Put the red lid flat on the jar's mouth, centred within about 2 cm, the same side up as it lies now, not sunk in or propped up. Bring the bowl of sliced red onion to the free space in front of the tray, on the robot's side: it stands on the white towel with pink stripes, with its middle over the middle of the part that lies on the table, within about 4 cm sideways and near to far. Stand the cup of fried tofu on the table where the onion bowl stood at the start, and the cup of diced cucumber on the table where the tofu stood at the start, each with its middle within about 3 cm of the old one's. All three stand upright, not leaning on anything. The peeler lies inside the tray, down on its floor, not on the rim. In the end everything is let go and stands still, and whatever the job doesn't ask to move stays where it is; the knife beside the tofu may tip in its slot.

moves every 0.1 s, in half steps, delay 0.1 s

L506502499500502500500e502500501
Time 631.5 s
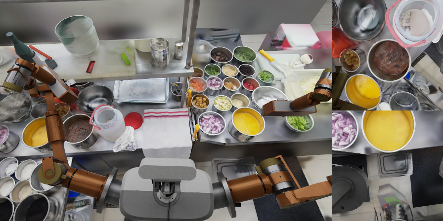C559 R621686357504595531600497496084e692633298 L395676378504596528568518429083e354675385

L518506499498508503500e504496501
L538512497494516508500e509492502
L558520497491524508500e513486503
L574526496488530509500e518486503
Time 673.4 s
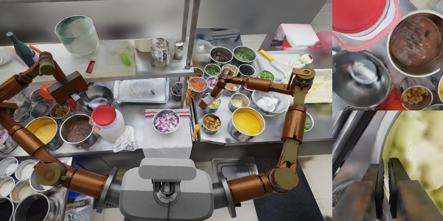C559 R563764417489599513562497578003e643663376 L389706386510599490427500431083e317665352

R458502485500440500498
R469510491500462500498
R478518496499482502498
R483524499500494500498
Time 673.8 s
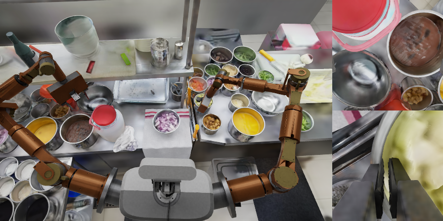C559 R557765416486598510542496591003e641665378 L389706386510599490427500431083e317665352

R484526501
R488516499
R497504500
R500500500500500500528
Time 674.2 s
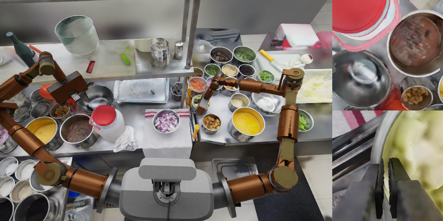C559 R555768415486598510542497591003e639667379 L389706386510599490427500431083e317665352

R500498500500498500528
R500500500500498500513
hold
hold
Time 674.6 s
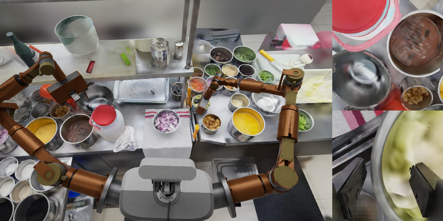C559 R555768415486599510541497591030e640665379 L389706386510599490427500431083e317665352

hold
R504474498
R508450496
R513428487502500501514
R520416477500500500514
R527408468500500500531
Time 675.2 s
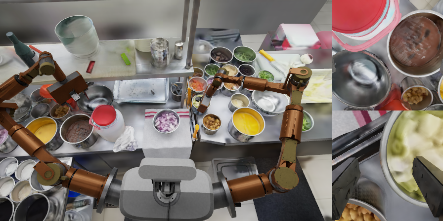C559 R557756412486599510540497591044e643660376 L389706386510599490427500431083e317665352

R531404460502500501528
R527426468502500501522
R519448479500500500512
R509474489
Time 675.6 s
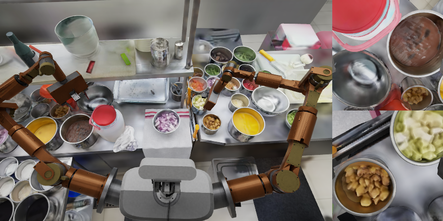C559 R563739406485598510541496591084e650651370 L389706386510599490427500431083e317665352

R502492497
hold
hold
hold
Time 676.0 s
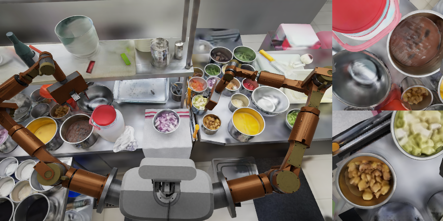C559 R563738405486598510541496591084e651650369 L389706386510599490427500431083e317665352

hold
hold
hold
hold
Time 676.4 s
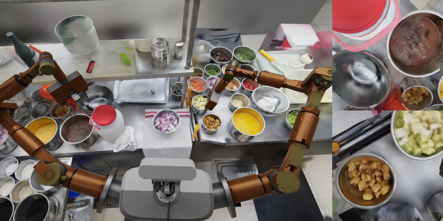C559 R563738405486598510541497591084e651650369 L389706386510599490427500431083e317665352

hold
hold
hold
hold
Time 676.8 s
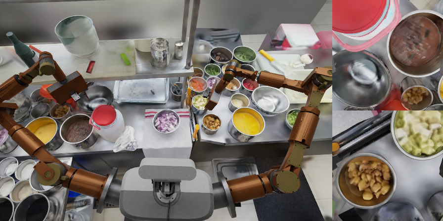C559 R563738405486598510541497591084e651650369 L389706386510599490427500431083e317665352

hold
hold
hold
hold
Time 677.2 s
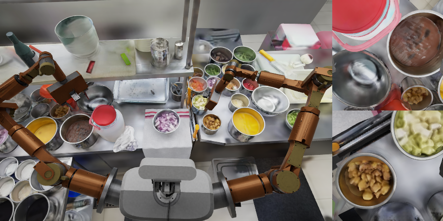C559 R563738405486598510541497591084e651650369 L389706386510599490427500431083e317665352

done
